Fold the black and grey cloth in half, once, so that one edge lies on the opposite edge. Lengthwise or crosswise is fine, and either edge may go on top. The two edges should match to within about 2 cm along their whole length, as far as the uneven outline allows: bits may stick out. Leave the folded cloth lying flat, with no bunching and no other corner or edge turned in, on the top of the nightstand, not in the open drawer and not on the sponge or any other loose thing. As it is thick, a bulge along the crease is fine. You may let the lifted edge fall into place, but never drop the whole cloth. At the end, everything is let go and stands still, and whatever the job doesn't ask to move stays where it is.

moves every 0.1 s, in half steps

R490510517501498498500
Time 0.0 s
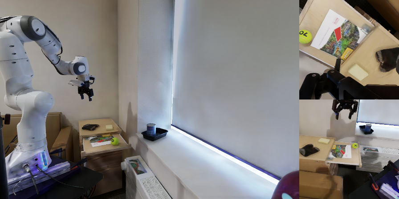C507 R369548554500598520411491545089e349447429

R478522534503494499500
R461540565504488498488
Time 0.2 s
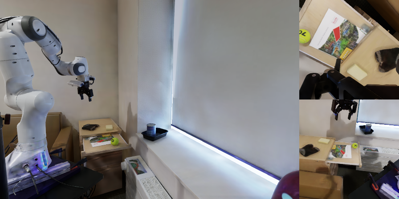C507 R368549555500598521411491544088e350447430

R447556592505484496488
R434572619506480494482
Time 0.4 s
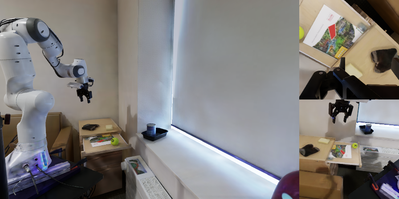C507 R365552558500598522409491541077e350447433

R427584640507480495491
R422592653507480495483
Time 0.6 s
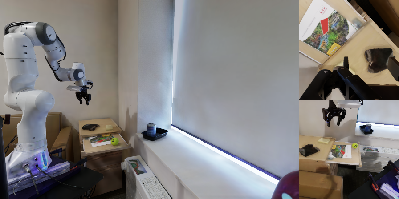C507 R358559568501597524406493534067e353449444

R420596659509478496490
R421598662509478496483
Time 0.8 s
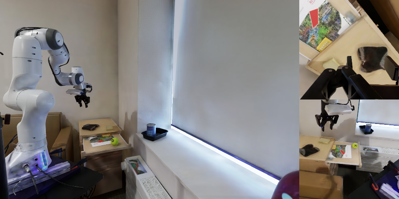C507 R352566578501597526404494528057e355452455

R421600662508478498491
R422600660508480498484
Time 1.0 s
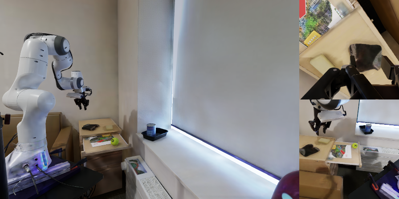C507 R346573588500596527402494521047e357457466

R426600658509480496491
R430604658510480494486
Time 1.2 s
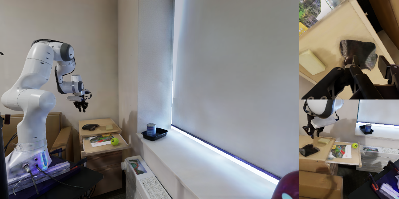C507 R340581597499596529401495515038e358463477

R432608659510480494493
R437612655510480494494
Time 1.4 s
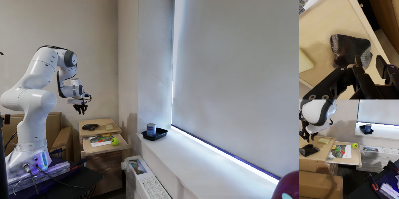C507 R334589606498595530401495510032e357471486

R441614651511480493500
R454610637511480493500
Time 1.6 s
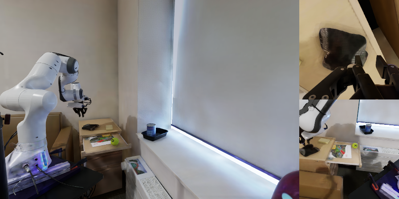C507 R329597614498595532400496505031e355480494

R461604625511480493500
R474588605511482493500
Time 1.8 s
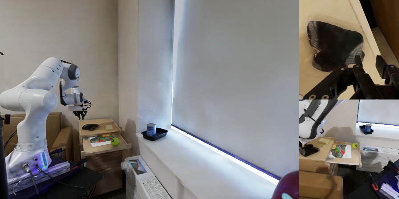C507 R326605621497595533400497500031e353490500

R483574590510486494500
R493554569510488494500
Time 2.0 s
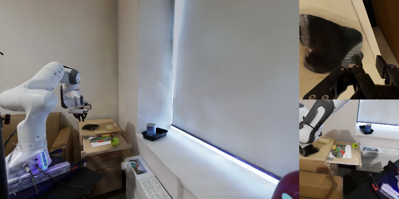C507 R324612625497594533400498497031e352497503

R498538556510490494500
R503520543507494495500
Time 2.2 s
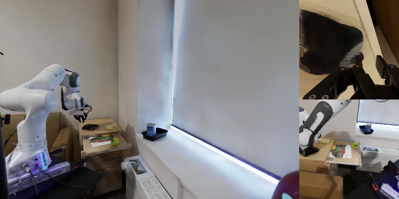C507 R324615628497594534400498496031e352501505

R503506534507496495500
R503496527506496497500
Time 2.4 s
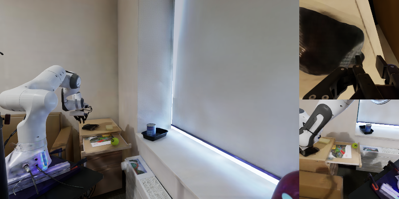C507 R324616629497594535400498495031e352503505

R503492523505496496500
R502492520505496496500
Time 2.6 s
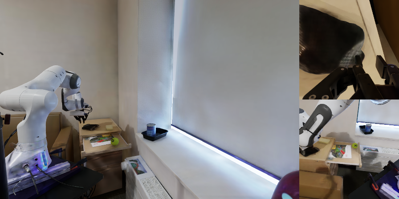C507 R324616629497593535400498495031e352503505

R503494518505498496500
R503496515
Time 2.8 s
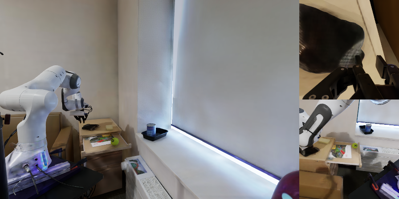C507 R324616629497593536400498495031e352503505

R503496515
R504496516
R504496516
R504496516
R504496516
R504496516
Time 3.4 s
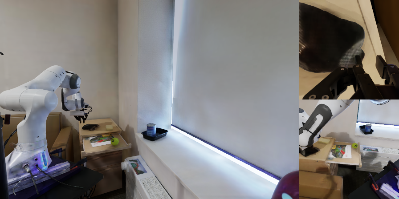C507 R324616630497593536400499495031e352503506

R504496514
R501498510
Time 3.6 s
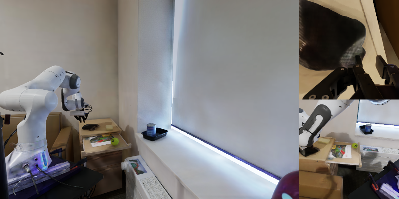C507 R324615631498593537400500494031e351504506

R501500505
hold
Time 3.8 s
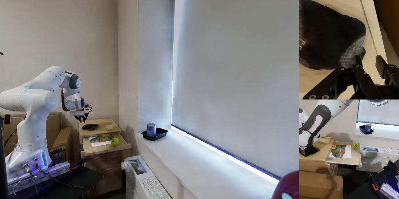C507 R324615631498593537400500494031e351504506

hold
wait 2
R497512510
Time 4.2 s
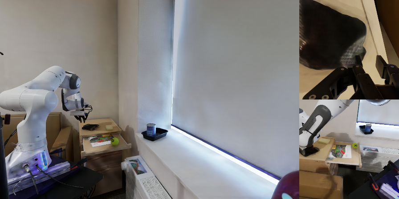C507 R324615631498593537400500494031e351504506

R495526518500498500500
R493526517
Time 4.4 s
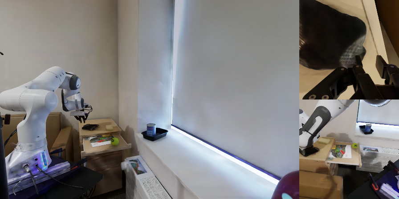C507 R324617632498593537400500494031e351506506

R494534515
R495534513
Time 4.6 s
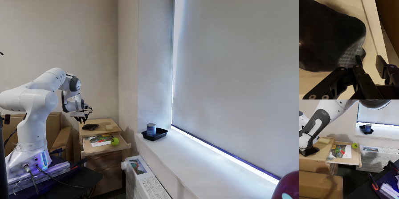C507 R323619633498593537400500494031e350509507

R498532512
R499524511
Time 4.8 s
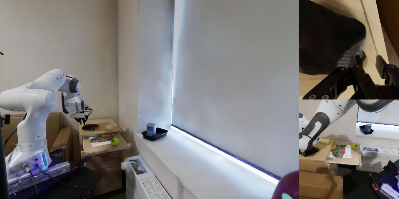C507 R323622634497593537400500494031e350511508

R499518509
R500514507
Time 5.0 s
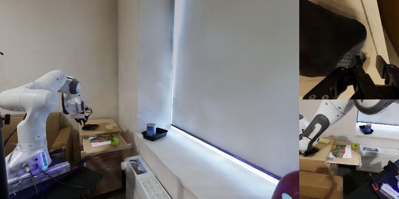C507 R323623634497593538400500494031e350513508

R502514504
R502514501
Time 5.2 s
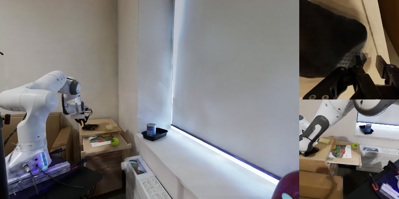C507 R323624634497593538400500494031e350514508

R502516501
R502516501
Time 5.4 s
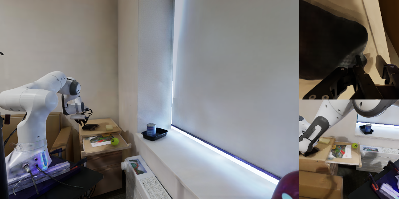C507 R323625634498593537400500494031e350515508

R502512501500498500468
R502508501500498500468
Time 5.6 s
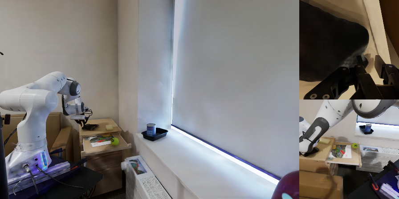C507 R323626635498593537400500493022e350515508

R500504500500498500472
R498504499497498501482
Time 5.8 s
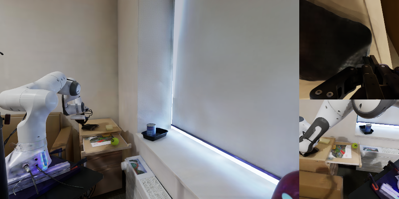C507 R323626635498593538400500493009e350515508

R498504499497498501491
R498504499497498501491
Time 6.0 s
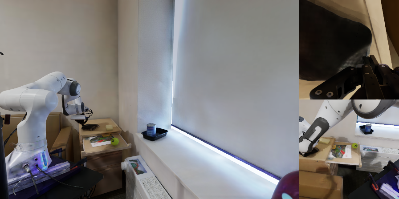C507 R323626635498593538400500493009e350516508

R499504497497498501491
R499504497
